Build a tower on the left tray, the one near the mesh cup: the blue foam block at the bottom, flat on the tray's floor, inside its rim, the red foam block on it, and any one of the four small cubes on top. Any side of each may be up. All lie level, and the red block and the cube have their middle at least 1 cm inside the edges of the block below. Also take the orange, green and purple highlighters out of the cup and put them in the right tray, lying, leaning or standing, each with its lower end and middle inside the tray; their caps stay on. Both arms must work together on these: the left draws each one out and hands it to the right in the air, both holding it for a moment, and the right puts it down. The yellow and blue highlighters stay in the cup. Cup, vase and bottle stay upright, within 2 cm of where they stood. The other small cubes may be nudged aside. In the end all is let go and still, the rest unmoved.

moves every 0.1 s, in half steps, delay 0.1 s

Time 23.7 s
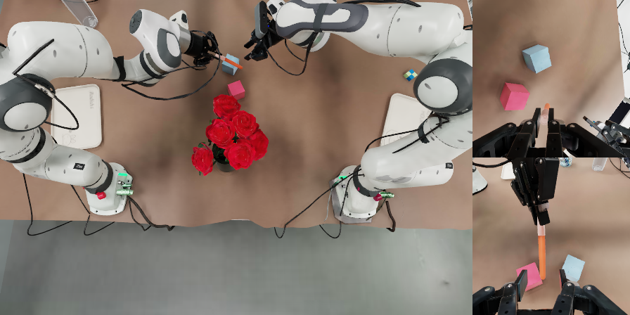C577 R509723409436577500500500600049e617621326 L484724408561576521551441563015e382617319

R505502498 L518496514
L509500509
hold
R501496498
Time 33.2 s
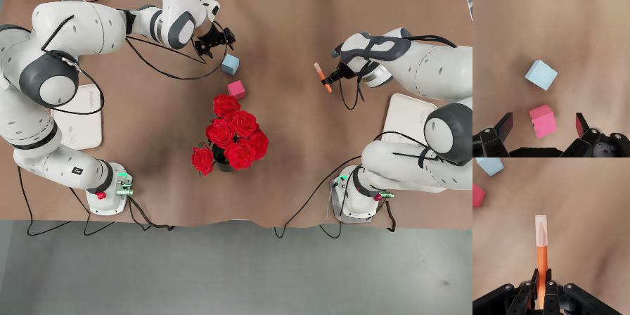C577 R597749390465593513579522558013e617612293 L488735417535594505593465513089e388626335

R571492461489520494490 L500524516504520514500
R581494459488522493490 L500524518503522515500
R566492465490518497490 L500522516502518513500
R567494463490518497490 L502522517502516513500
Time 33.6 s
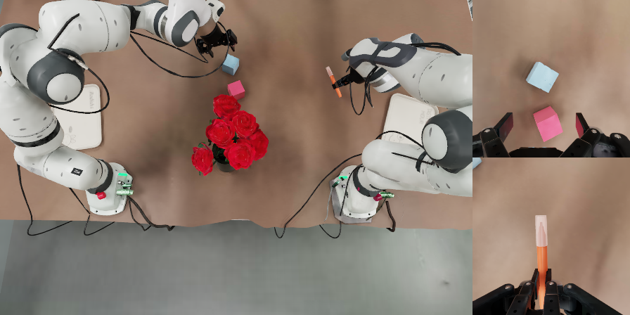C577 R608750386470594513586521547013e616612289 L488737418530595504595470504089e390629337

R568494462489520494490 L502522517502518513500
R577496457488524493490 L500524516504520514500
R562494465489518494490 L500520516503516511500
R565494464491520495490 L500520516503516511500
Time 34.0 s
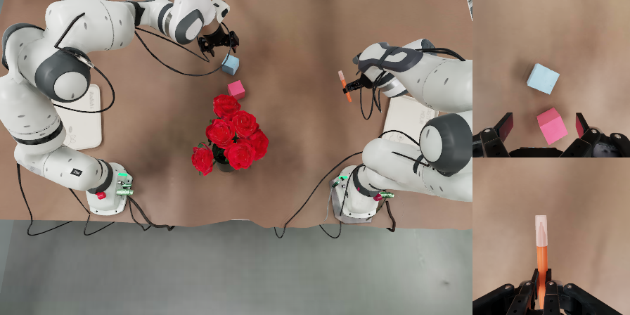C577 R619752381475596513591519535013e614612286 L489739419526596503596474497089e392631339

R570494463491520495490 L498520517502518513500
R579496458489524494490 L498522517502520513500
R564494466491518495490 L498518517503516511500
R565494464491520495490 L500520516503516511500
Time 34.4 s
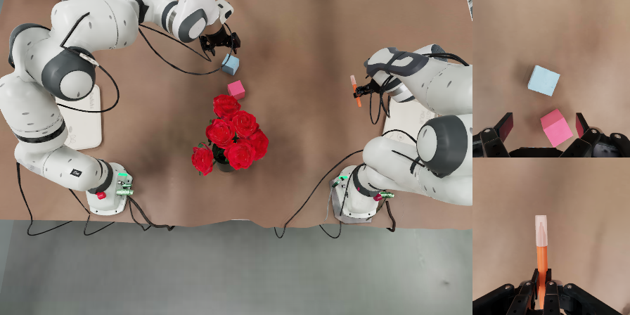C577 R631753376480597513596517523013e613612284 L490741419523597502597478490089e394633341

R567494463491522495490 L499520515502516513500
R578496460489524494490 L499520515502518513500
R565496467491518495490 L499518515503514511500
R565496467491520495490 L498518517502514510500
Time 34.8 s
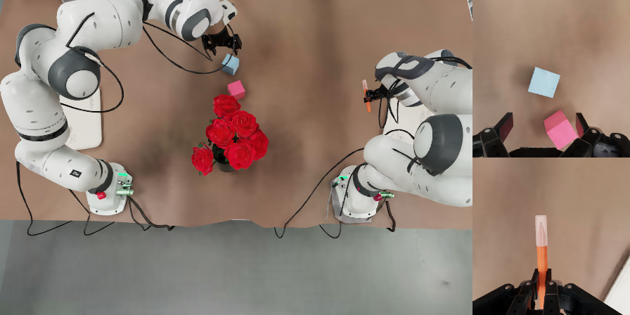C577 R642754370485598511598514511013e612613283 L491742420519598501597481484089e396635343

R570498467491522495490e486502506 L498520517501514512500
R579498463489524494490e487502511 L498520517502516513500
R567498468491520495490 L499518515503514511500
R567498468489520494490 L499518515502514510500
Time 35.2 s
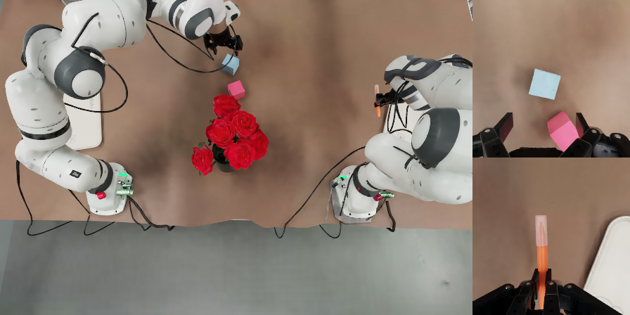C577 R653755365488599509599512498013e611613285 L491744421516599501597485479089e397638344

R570500467490520493490 L497518514502514510500
R578502465490524493490 L496518516502516510500
R565502471492518494490 L496516516502512510500
R569506473492520494490 L497516514502512510500
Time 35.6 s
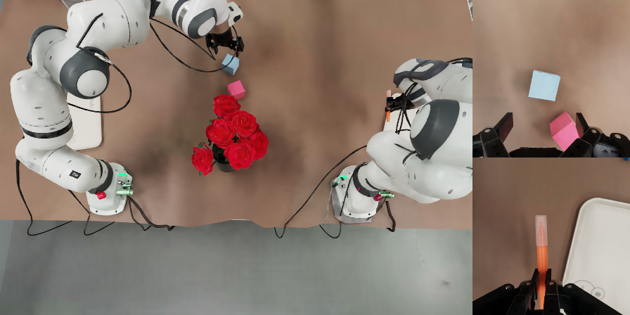C577 R663755360492599507599508486013e611613287 L492745422513599500596487474089e399640345

R573510473490522493490 L497516514502514510500
R584514470490524493490 L497518514503514511500
R568514479491518495490 L497516514502512508500
R562532486493516496490 L497516514502512510500
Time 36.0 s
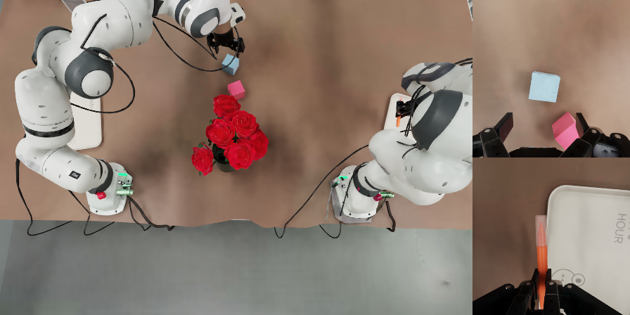C577 R674757353498600504597503474013e613612291 L493747422510599500595490469089e400642346

R559548491493516496490 L494516515502512510500
R554552497495514497490 L494516515502512510500
R538564505496510500490 L496516516502512510500
R525566513498506504490 L496516516502512510500
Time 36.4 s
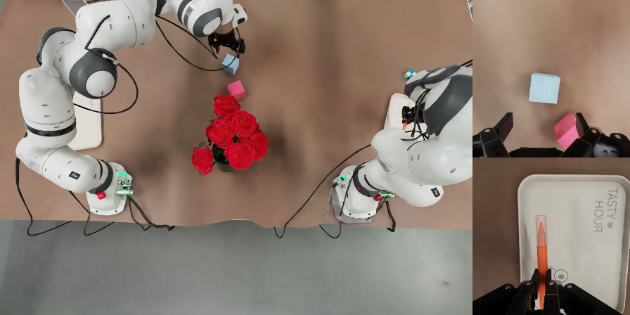C577 R682763349502600500594498466013e620612297 L493748423508600499594493466089e402644347

R514564521 L497516514502512508500
R508554523 L495514513502510508500
R507546524 L493514512502510508500
R507538524 L493512512502510508500
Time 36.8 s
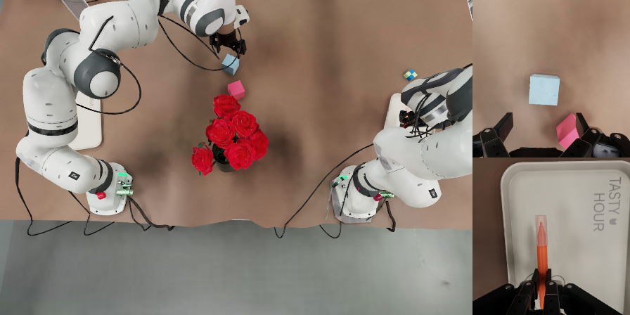C577 R683770348501600500594499465013e632612302 L493749423506600499592495462089e403645348

R507530524 L493510512501508507500
R506526523 L493510512501508507500
R507524522 L493512512501508507500
R507524522 L493512512501508507500
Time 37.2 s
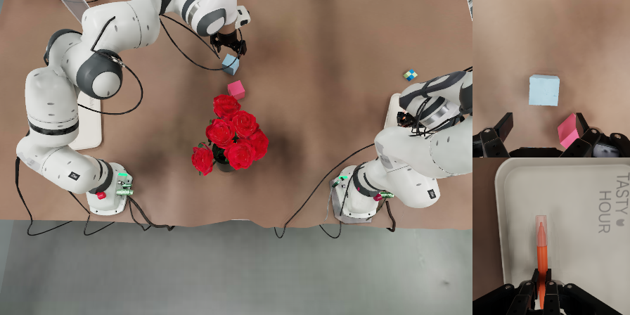C577 R683774349501600500594499465013e638613304 L494749424504600499592496460089e404646348

R506520519 L492512511502506505500
R507514517 L492512511503508506500
R509510516 L492512511502508508500
R511506517 L493512512502510508500
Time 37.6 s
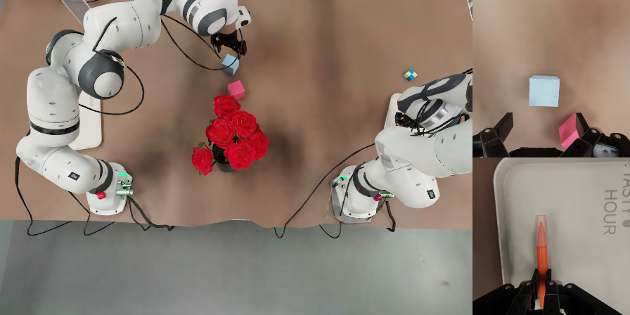C577 R682776349500600500594500465013e642614305 L493750424503600499591497458089e404648349

R512504516 L497512510501508507500
R510504515500500500517 L497510510502506505500
R510504512499500502517 L495508509500504504500
R505504507499500502517 L495506509
